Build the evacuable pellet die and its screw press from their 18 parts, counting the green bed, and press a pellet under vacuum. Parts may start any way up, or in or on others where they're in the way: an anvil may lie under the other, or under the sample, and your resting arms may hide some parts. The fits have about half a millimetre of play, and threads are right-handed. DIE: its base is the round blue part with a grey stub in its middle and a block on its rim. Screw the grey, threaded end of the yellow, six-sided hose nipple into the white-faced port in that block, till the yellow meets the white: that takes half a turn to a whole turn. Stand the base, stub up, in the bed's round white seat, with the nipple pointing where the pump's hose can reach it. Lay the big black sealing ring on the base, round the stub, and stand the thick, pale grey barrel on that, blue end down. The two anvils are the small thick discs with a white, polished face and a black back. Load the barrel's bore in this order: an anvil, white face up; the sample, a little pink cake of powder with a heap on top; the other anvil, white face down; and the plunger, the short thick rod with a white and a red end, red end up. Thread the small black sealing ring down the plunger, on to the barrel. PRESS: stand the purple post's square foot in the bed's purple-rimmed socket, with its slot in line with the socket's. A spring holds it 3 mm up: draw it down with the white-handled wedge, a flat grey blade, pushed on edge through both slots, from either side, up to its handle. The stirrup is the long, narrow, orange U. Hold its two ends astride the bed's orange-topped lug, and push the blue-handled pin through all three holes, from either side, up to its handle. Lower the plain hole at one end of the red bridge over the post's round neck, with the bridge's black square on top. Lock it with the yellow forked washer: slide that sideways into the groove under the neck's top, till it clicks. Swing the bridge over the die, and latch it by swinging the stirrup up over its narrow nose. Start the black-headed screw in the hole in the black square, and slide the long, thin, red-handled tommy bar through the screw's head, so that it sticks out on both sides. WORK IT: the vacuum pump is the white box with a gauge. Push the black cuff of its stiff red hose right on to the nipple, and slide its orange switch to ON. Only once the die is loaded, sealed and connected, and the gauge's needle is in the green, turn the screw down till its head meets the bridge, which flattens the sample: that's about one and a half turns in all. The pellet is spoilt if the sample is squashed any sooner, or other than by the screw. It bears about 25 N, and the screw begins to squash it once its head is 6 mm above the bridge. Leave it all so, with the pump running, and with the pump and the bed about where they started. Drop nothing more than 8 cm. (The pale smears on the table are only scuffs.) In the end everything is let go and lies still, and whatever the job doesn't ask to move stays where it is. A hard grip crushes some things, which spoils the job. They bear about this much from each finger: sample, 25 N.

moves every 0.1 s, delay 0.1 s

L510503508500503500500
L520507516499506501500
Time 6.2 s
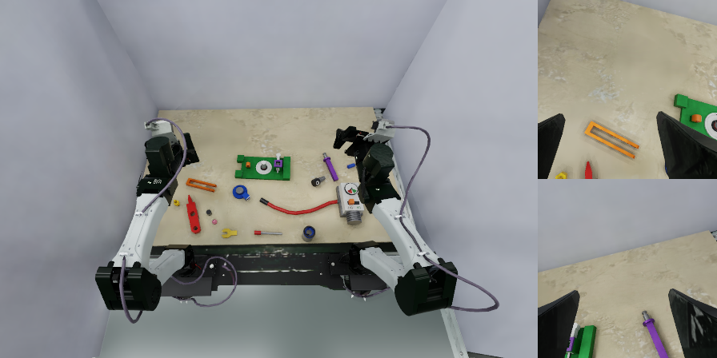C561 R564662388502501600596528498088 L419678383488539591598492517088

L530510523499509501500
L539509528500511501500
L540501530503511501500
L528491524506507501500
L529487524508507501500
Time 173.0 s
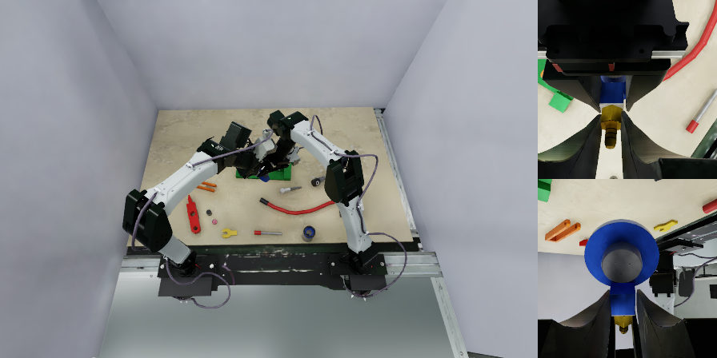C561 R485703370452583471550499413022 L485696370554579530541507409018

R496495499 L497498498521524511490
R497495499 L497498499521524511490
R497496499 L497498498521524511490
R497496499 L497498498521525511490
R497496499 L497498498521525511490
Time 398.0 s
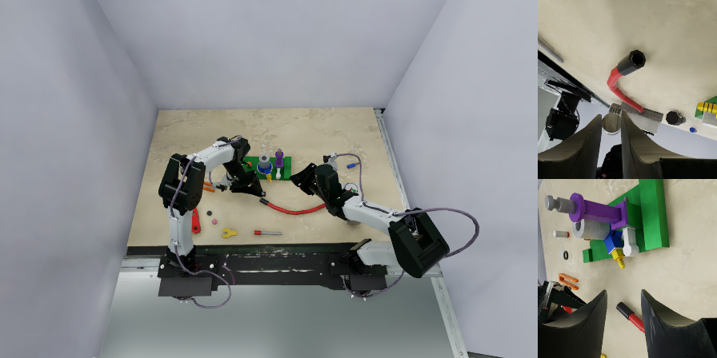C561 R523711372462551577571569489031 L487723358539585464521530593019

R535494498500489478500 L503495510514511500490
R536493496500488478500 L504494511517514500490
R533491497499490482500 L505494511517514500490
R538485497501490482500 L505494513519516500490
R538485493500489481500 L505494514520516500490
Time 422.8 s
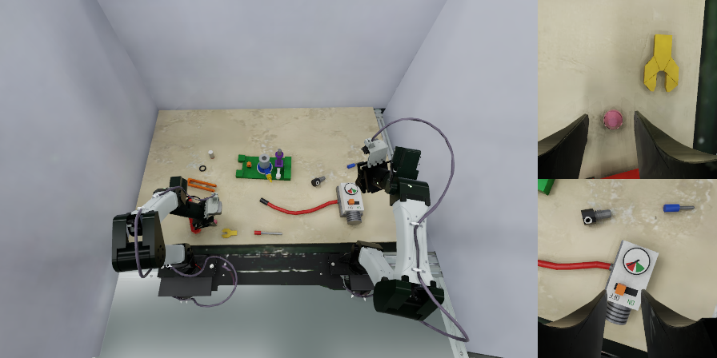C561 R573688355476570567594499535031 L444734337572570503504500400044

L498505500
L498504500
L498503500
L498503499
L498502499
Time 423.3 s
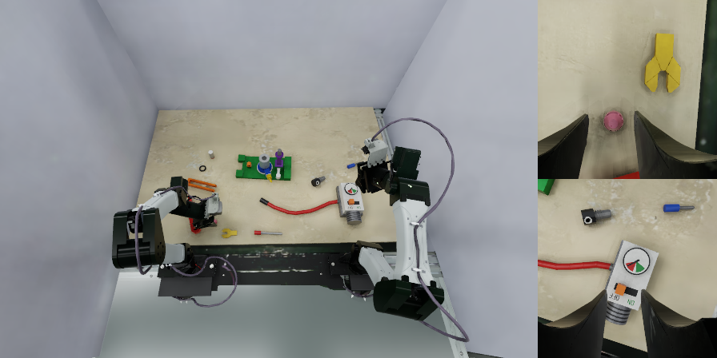C561 R573688355476570567594499535031 L444735337572570503504500400044

L498502499
L498502499
L498502499
L498502499
L498502499
L498502499
L498502499
L498502499
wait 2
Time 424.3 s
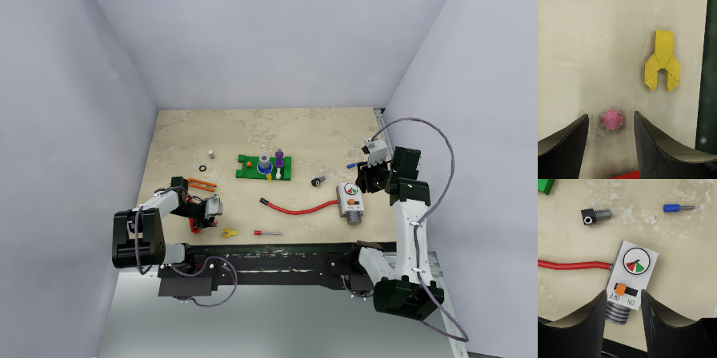C561 R573688355476570567594499535031 L444735337571571502503499400044

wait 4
L500500500500500500495
L500499501500500500495
L500500501500500500490
L500499501500500500490
L500499501500500500490
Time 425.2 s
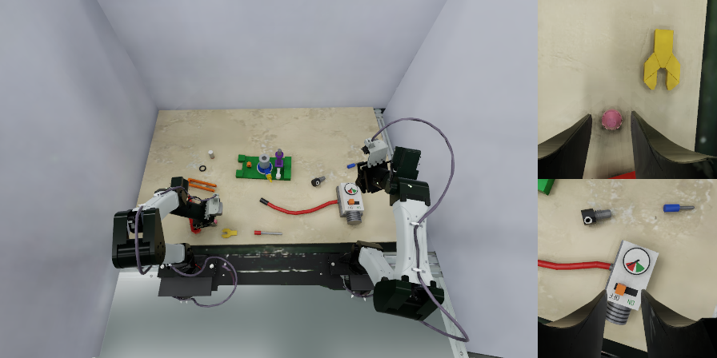C561 R573688355476570567594499535031 L444735337571571502503499400033

L500499500500500500490
L500499501500500499490
L500499501500500499490
L500499501500500499492
L500499500500500500495
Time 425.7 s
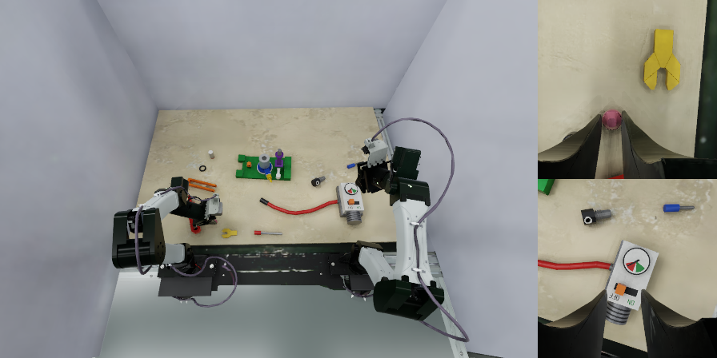C561 R573688355476570567594499535031 L444735337571571502503499400019

hold
hold
L500499500500500499506
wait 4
L500487501503498499500
L501474501505495499500
L502461515507492500500
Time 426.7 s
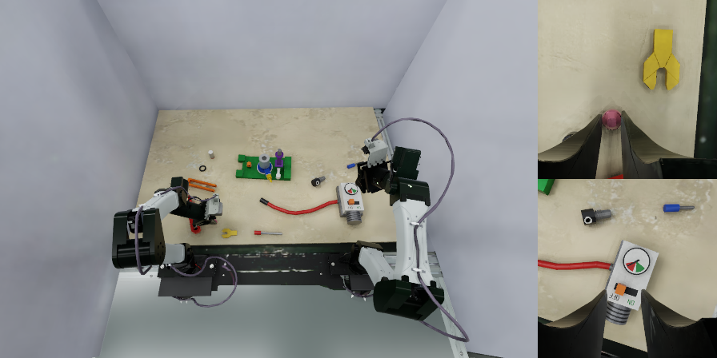C561 R573688355476570567594499535031 L444734336570571503503501400019

L504453528506491500500
L508458539502491501500
L511467543498492501500
L512477541496493502500
L507486532497493502500
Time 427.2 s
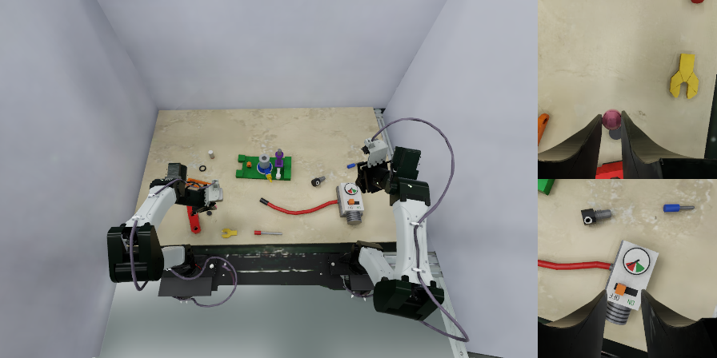C561 R573688355476570567594499535031 L447720348570571511510506401019

L509485535499493503500
L512483538501493503500
L517479547502493503500
L513482540503494502500
L515482540503493501500
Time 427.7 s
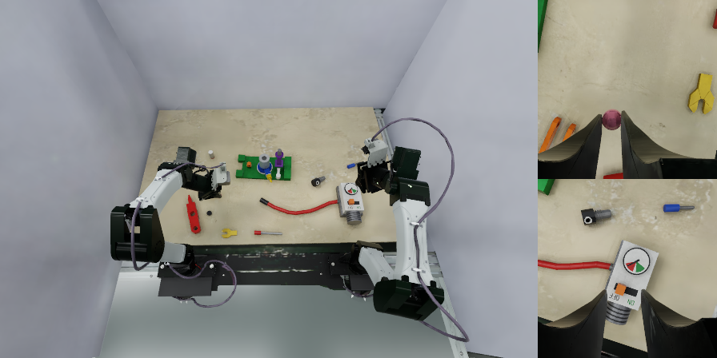C561 R573687355476570567594499535031 L452716360567573512514503401019

L518483539503492501500
L524480546503492501500
L519482539504493500500
L521482539504493500500
L523482539504492499500
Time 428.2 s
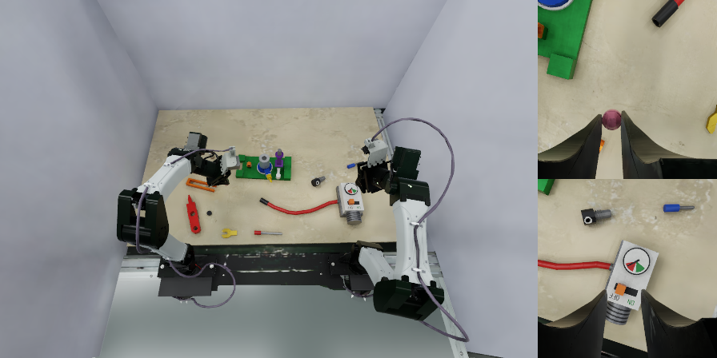C561 R573687355476570567594499535031 L458713370566574514519502402019

L530480544505493499500
L525482538505493499500
L526481536505493498500
L529481536505492497500
L536479541505492497500
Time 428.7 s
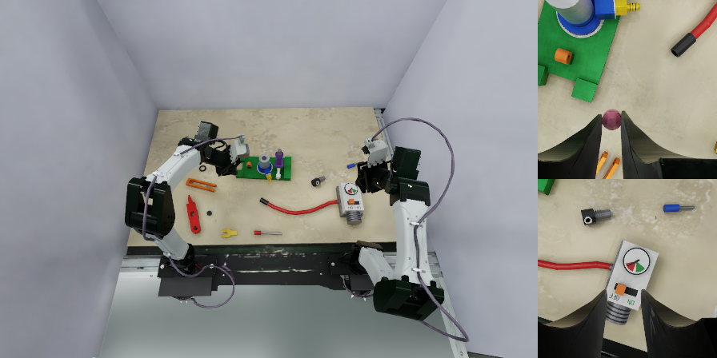C561 R573687355476570567594499535031 L467710380565574517524501403019

L530481535506493497500
L532481534506493496500
L533480533506492496500
L540478537506492495500
L545478537506492494500
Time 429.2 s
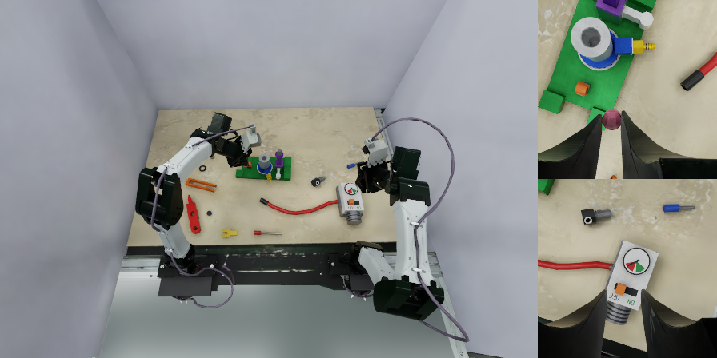C561 R573687355476570567594499535031 L478707389566573520528501404019

L542479533506492494500
L532480527505492495500
L527486525505493495500
L524490523505493496500
L520491521505494496500
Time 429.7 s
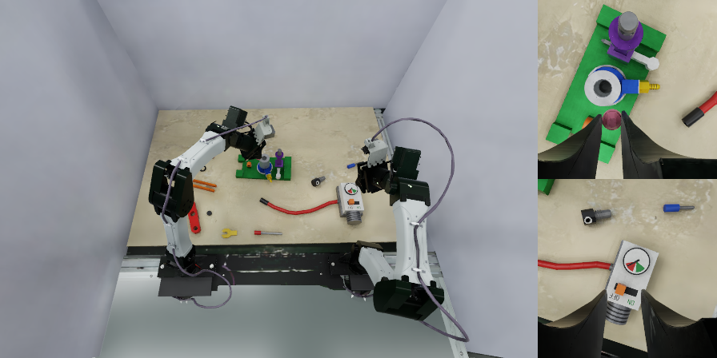C561 R573687355476570567594499535031 L489706395567571522532499405019

L517494518505496497500
L513494517505497497500
L511492517506497497500
L510493516506497497500
L510493516506497497500
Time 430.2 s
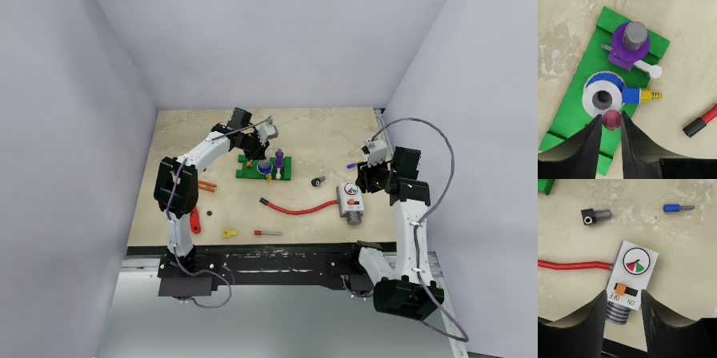C561 R573687355476570567594499535031 L491710396566572521534497406019

L510492515507498497500
L509494514506498497500
L509495513506498498500
L508495512505498498500
L508496511505498498500
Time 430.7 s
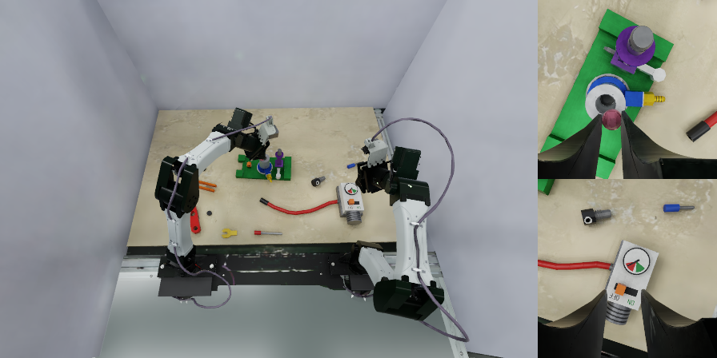C561 R573687355476570567594499535031 L491711397566572522534497406019

L508495511505498498500
L508494511505498498500
L508494510505498498500
L507494510505498498500
L507493510505498498500
L507493510505498498500
L507493510505498498500
L507493510505498498500
L507493510505498498500
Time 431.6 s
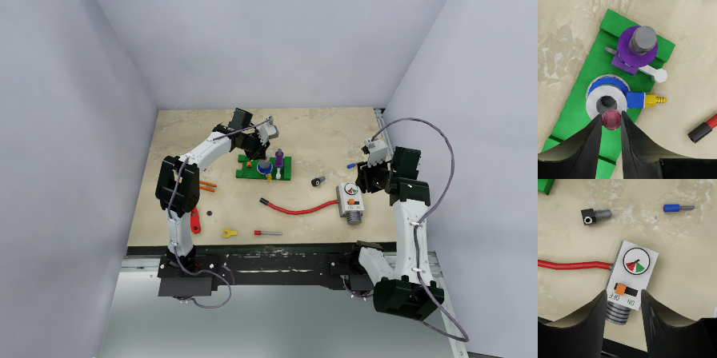C561 R573687355476570567594499535031 L492712397566571523534498406019

L507494509504498498500
L505495506503499499500
L503497504
L502497503
L502497503
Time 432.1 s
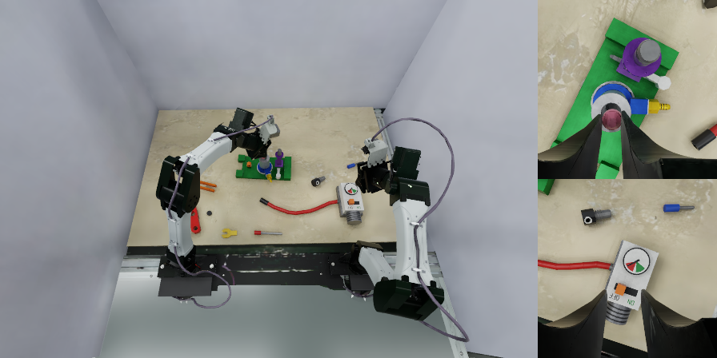C561 R573687355476570567594499535031 L493711399566570525536500407019

L502497503
L502496503
L502496503
L502496503
L502495503
L502495503
L501495503
L502495503
L502495503
L501495503
L501495503
L502495503
L502498503
L502501503
L502502503500500500500
L502504502
L501505501
L501502501
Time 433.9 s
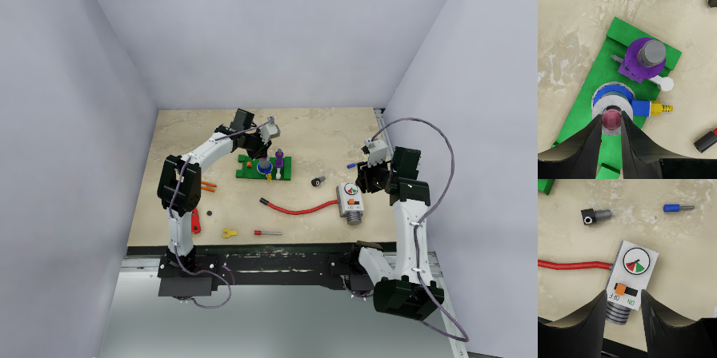C561 R573687355476570567594499535031 L493713399566571525536500407019

hold
L501498501
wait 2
L501501500
L500503500499500501500
L500504500
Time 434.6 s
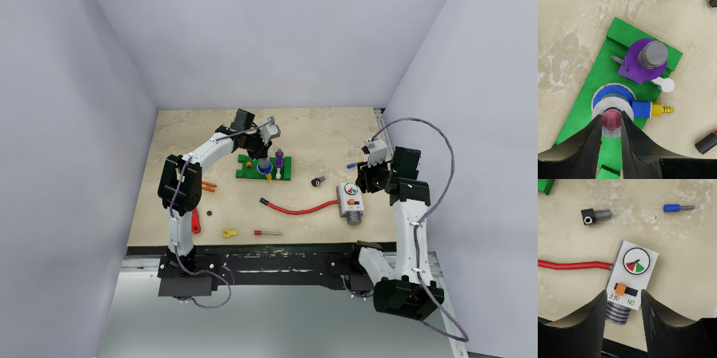C561 R573687355476570567594499535031 L494713399566570525536500407019

L499505500
L499503500
hold
hold
hold
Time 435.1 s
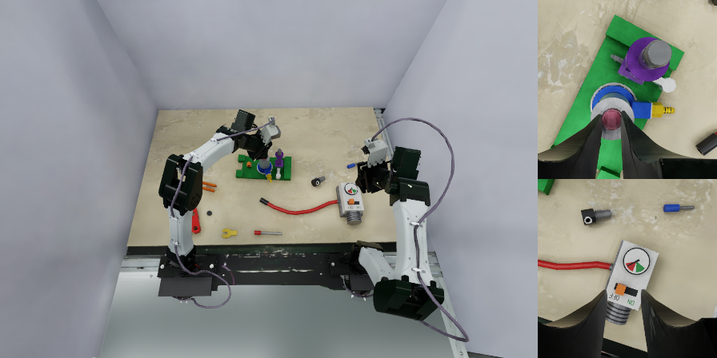C561 R573687355476570567594499535031 L494714399566571525536499407019

L500500500500500500514
L500500501500500500514
L500500501500500500511
hold
hold
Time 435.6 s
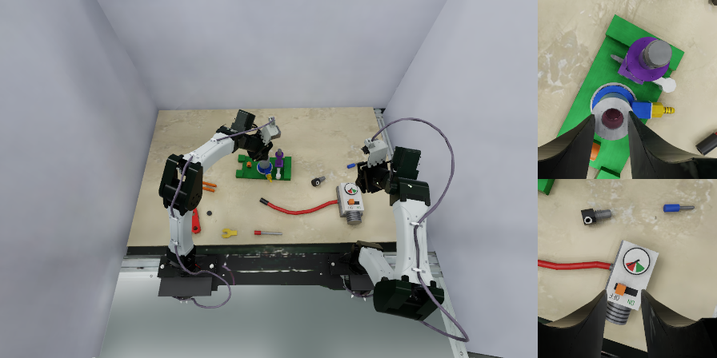C561 R573687355476570567594499535031 L494715399566571525536499407032

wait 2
L500486501502499499500
L499474501505499497500
L486468496506499498500
L473464492506500498500
L468463490506500499500
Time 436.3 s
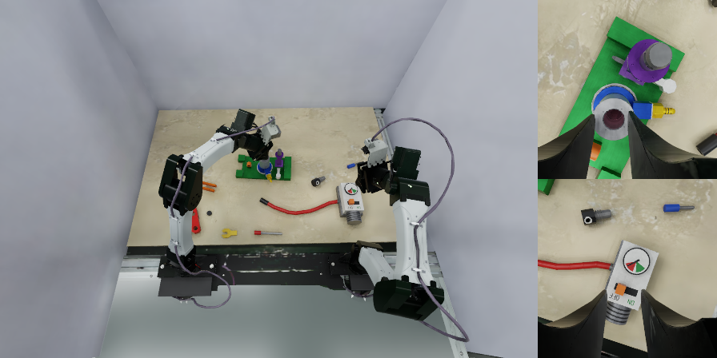C561 R573687355476570567594499535031 L493712399566570526536501407032

L459473485505501500500
L455487480503502501500
L452499472500503502500
L466499476499504501500
L469496476500505500511
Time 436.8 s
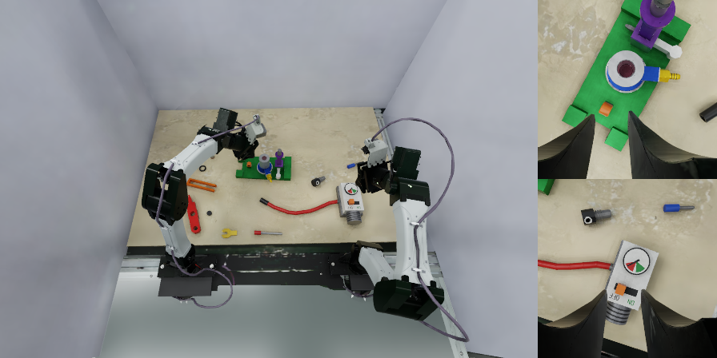C561 R573688355476570567594499535031 L477707396563571531539505408032

L469495473501506499511
L463498466500506500508
L472496471500505499500
L472495471501505499500
L474498467501505498500
